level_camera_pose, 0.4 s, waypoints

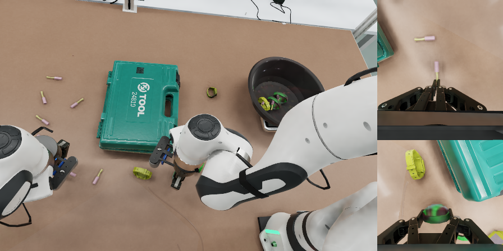R 131 820 210, 0 100 0, 38 0 92, 61. L -245 814 214, 0 100 2, -43 1 -90, 6. Camera 851, 18 89 43, 98 -20 0
R533705303500600500538500592061 L439703303500600502457501410006

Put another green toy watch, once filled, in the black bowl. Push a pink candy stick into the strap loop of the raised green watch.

R534694305500600500543500590021 L449690306515599501478504403000
